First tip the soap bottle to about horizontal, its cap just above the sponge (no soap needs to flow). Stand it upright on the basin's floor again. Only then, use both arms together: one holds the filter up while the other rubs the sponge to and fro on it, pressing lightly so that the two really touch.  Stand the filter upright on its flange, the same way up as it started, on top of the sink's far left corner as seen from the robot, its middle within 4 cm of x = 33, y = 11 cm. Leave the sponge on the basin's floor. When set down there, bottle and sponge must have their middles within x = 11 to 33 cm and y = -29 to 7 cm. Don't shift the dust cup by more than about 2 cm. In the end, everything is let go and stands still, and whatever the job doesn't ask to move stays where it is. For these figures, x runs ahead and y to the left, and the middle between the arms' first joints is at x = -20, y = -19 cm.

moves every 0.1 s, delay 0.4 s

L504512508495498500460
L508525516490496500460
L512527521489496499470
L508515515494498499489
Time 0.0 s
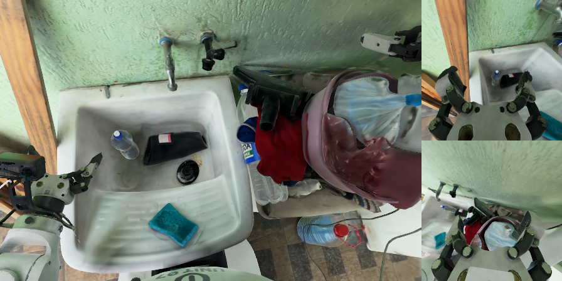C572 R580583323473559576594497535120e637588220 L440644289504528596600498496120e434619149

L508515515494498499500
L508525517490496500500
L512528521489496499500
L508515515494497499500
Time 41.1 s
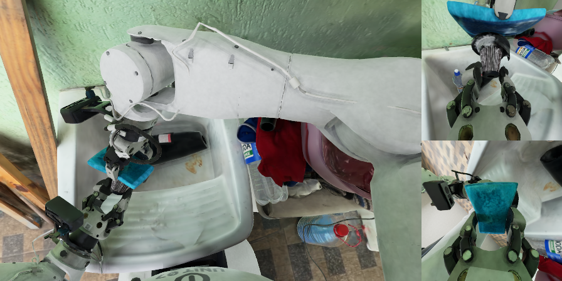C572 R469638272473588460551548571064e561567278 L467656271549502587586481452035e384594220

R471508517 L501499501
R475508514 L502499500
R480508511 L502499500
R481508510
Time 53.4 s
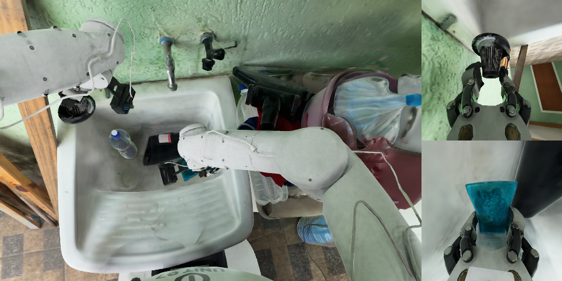C572 R513725293504600504467498595063e558603270 L429657322449585509478498402035e426556265

R501515497 L495504502e507498502
R501513497 L495502503
R501513497 L496503503
R501512496 L498504502
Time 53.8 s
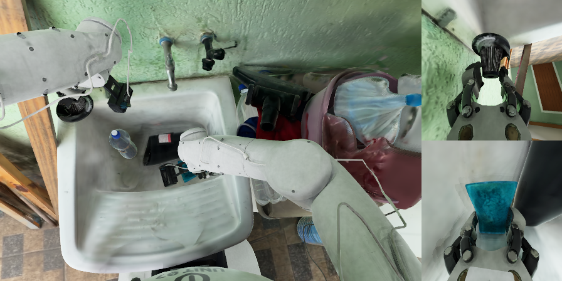C572 R513732292504600504467498594063e554609267 L427659324449585510478498402035e426558265

R501508496 L499503501
R501507496 L499502501e509497502
R501508496 L499503501e510496502
R500508495 L498501502
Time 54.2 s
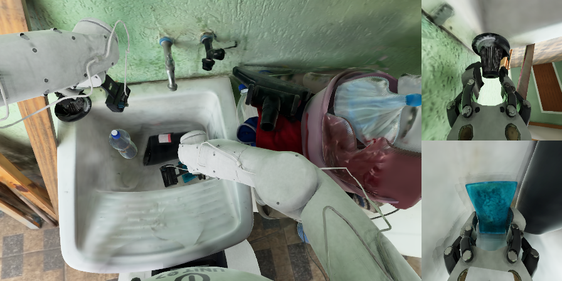C572 R513738293504600504468497595063e550614262 L425660325449585510478498402035e428557266

R500508495 L499501501
R500508495 L500502501
R501507495 L500503501
R501505495 Le507498501
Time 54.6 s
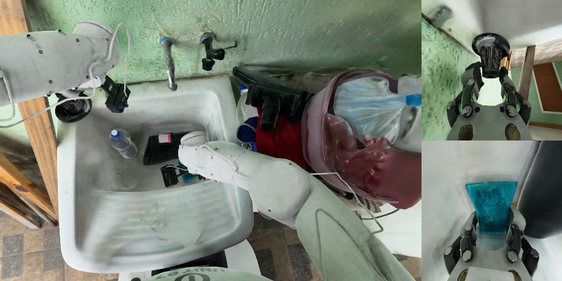C572 R514740293504600504468497595063e548616259 L425662325449585509478498402035e430557266

R500503494 Le506497501
R500502494
R500502494
R500502494
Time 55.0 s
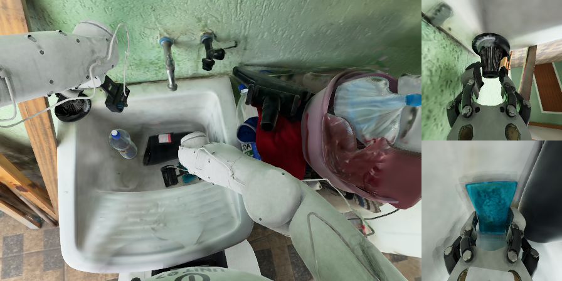C572 R513742293504600505468497595063e546619256 L425662325449585509478498402035e430557266

R500502494
R500502494
R500502494
R500502494
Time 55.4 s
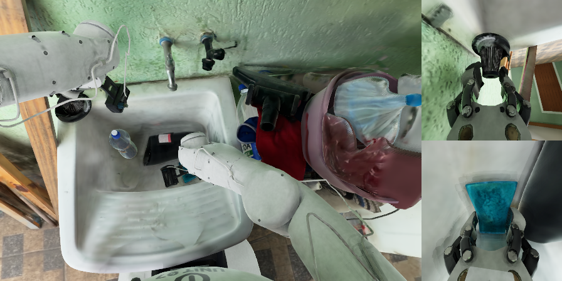C572 R514742293504600505468497595063e546619256 L425662325449585509478498402035e431557266

R500502494
R500502494
R500502494
R500502494
R500502494498499501514 L500500500499500500517
R500502494498499501506 L500500500499500500517
R500502494 L500500500500500500516
R500502495
R501502495
R500502495
R500502495
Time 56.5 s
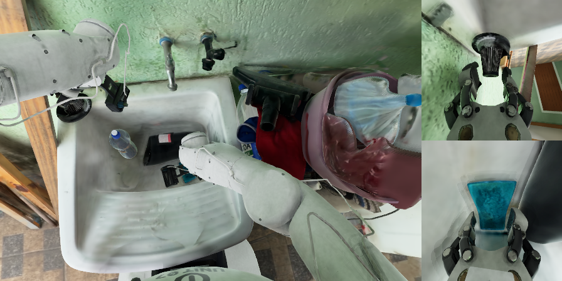C572 R513742293503600504468497595070e546619256 L425662326449585509478497402050e432557266

R500487495 L508493497
R500472496 L517487495
R499474496 L517487497
R500500500500500500500 L500500500
R500500500 L500500500
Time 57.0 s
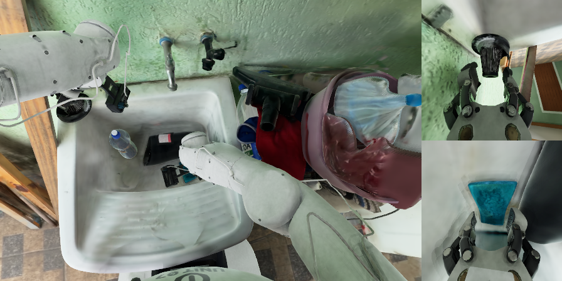C572 R514741293504600504468497595069e546618257 L425662325449585509478497402052e432556266

R500497500 L502500498
L504498500
hold
hold
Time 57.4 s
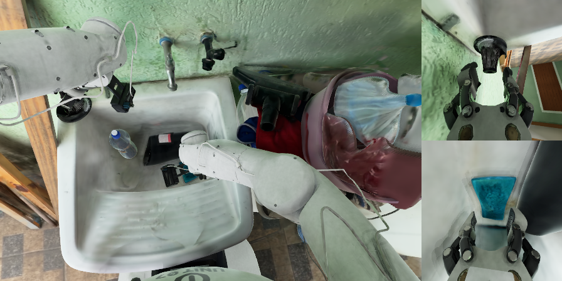C572 R514738293504600504468498595069e550614262 L428659324449585509478497402052e433554266

hold
R500496502499500497500 L505494496
R500492503498500495500 L509489492
R495482506499500495500 L511487490
R494473508499500496500 L511487489
R492466509 L510489490
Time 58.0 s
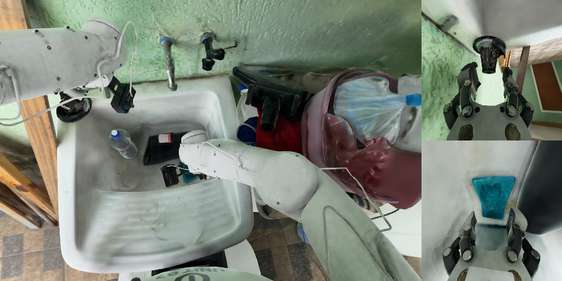C572 R515737293505600503468498595069e551613263 L429659323449585509478497402052e433553266

R493463509 L508490491
R494466509 L506492492
R493465508502500501500 L506492492
R493465506502500502500e519480513 L505492491e505488497
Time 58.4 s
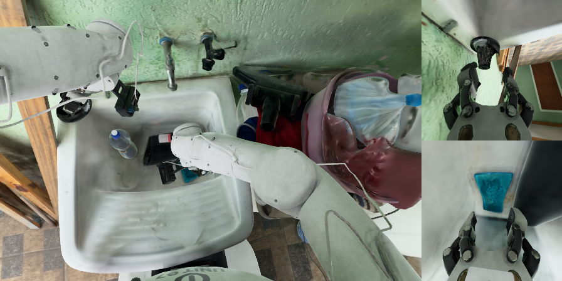C572 R513729294512599500468503595069e549610264 L433654319449585509479497402052e433548265

R494467506e519483511 L505493491e505488496
R495477504501501502500 L503495495
R495481503 L502496495
R498483502502500501500 L502496495
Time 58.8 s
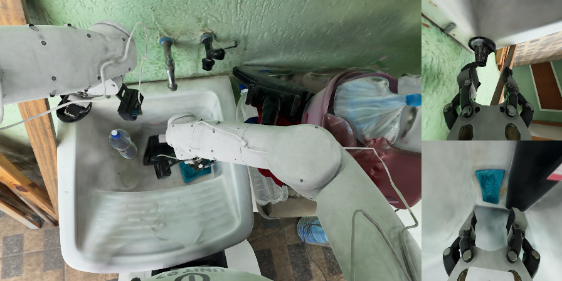C572 R511718296512599501468503595069e553601270 L435651316448585509478497402052e434545264

R497484504 L502496495
R499487503 L502497497
R498489503 L501498497
R499491502 L501498498
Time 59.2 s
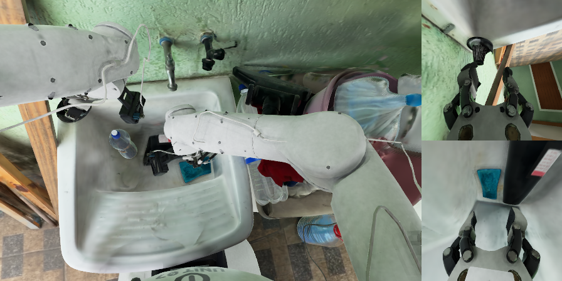C572 R509707296510600502468501595069e559595274 L437649313449585509478497402052e435541263

R499492502 L501498498
R500493503501500501500 L501498498
R499493503 L501498498
R500493503 L501498498
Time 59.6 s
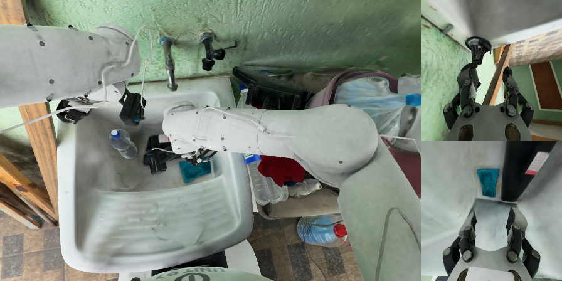C572 R508702297509600503467500595069e560592275 L438648312449585509478497402052e435539262

R499495502
R500497502
hold
R500499502
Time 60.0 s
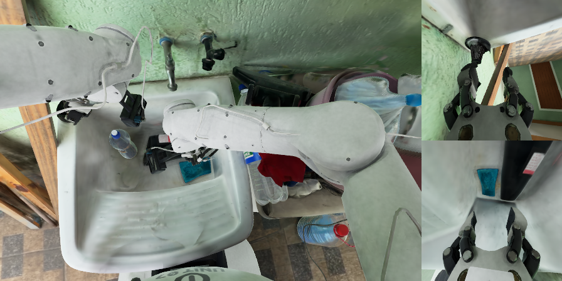C572 R508699297508600504467499594069e561590276 L438647311448585509478497402052e435539262

R501500502
R501500502
R501500502
hold
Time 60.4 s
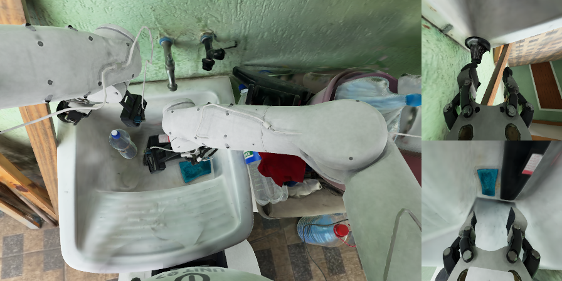C572 R507699297508600504467499594069e561590276 L438647311449585509478497402052e435538262

hold
hold
hold
hold
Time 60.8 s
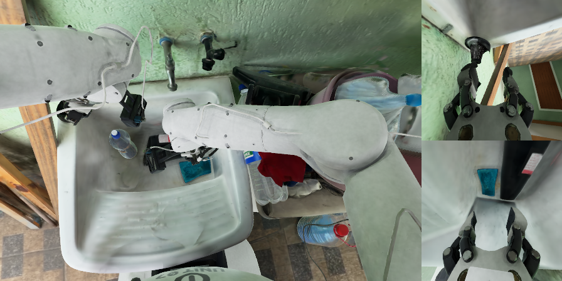C572 R508699297508600504467499594069e562590276 L438647311449585509478497402052e435538262

hold
hold
hold
hold
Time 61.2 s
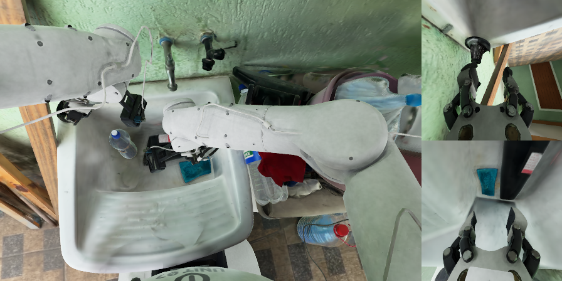C572 R508699297508600504467499595069e562590276 L438647311449585509478497402052e435538262

hold
hold
hold
hold
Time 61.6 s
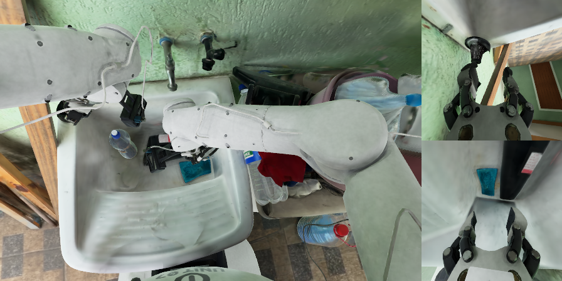C572 R508699297508600504467499595069e562590276 L438647311449585509478497402052e435538262

done
